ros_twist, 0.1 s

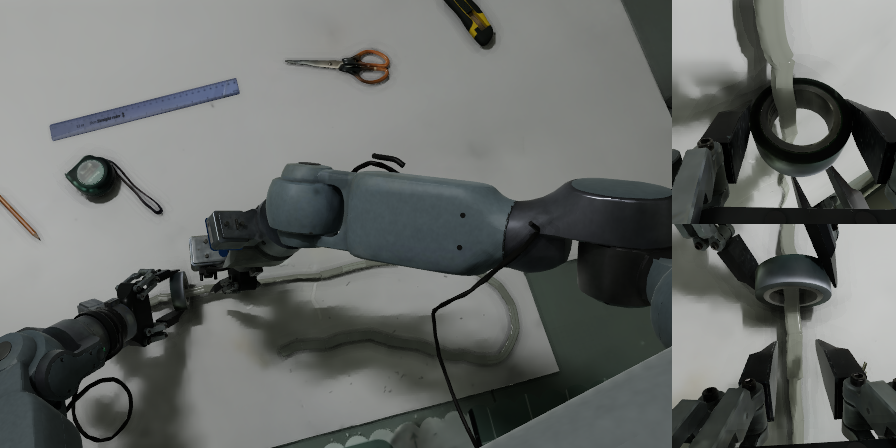R 445 116 57, 12 49 -87, 97 -24 0, 27. L 463 170 29, 27 -60 -75, 83 -26 50, 58. Camera 121 72 1194, 27 -13 -95, -44 -90 0

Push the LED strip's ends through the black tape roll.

right_twist: {linear: {x: -0.047, y: -0.055, z: 0.005}, angular: {x: -0.04, y: 0.01, z: -0.02}}
right_gripper: {position: 0.031}
left_twist: {linear: {x: 0.000, y: 0.000, z: 0.000}, angular: {x: 0.00, y: 0.00, z: 0.00}}
left_gripper: {position: 0.046}
